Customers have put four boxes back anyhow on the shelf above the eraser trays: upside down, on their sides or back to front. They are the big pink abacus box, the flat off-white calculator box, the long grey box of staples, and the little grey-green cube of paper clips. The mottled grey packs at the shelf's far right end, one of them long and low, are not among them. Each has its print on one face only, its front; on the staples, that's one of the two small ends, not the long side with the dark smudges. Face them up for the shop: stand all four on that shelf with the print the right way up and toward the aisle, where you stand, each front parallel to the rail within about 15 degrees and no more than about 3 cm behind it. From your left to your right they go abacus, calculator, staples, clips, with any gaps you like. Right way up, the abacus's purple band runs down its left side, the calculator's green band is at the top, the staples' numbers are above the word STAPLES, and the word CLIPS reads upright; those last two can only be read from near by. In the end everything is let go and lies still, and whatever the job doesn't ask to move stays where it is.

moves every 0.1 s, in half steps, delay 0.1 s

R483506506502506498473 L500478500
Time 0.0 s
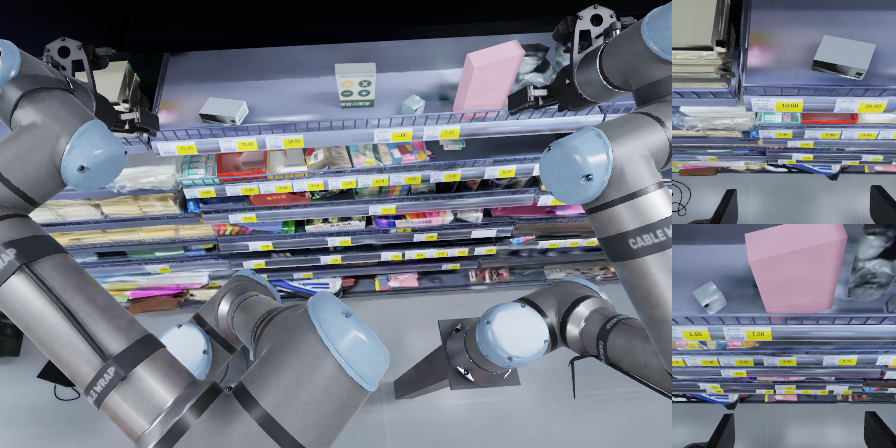C562 R589637383496588548600500508088 L400641373497589546600498509087

R469512513506512497473 L500456500
R437522526513520493473 L500420500
R414530535517528490490 L500390500
R380540548524540486484 L500374500
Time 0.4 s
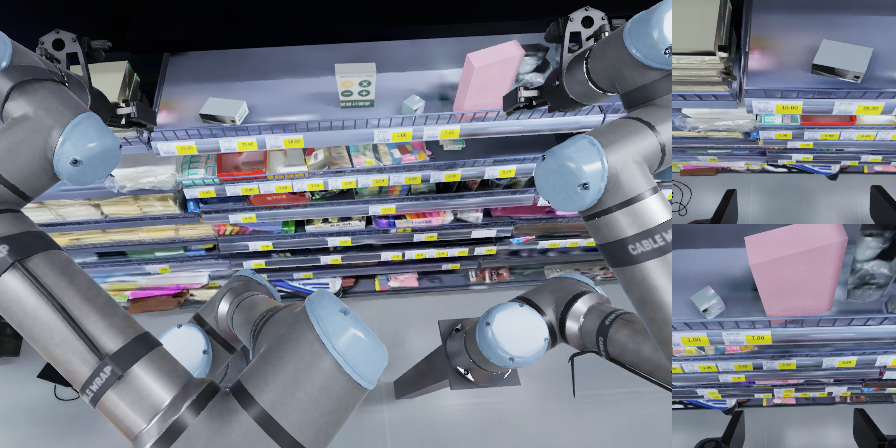C562 R586638385500587550600499503069 L400636373497589546600498509087

R355546559528548483500 L500368500
R332552567534556481500 L500378500
R315558575538560480500 L500392500
R305560578540562478500 L500424500
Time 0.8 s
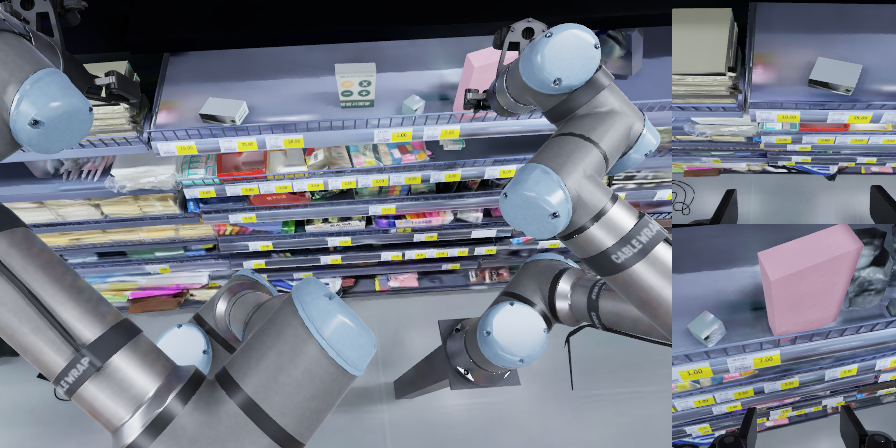C562 R571644391516581556598492483060 L400621373497588546600498509087

R299562578542564478500 L500450500
R295560579543564476500 L500472500
R295562579543564476500 L500486500
R295564581543564476500 L500494500
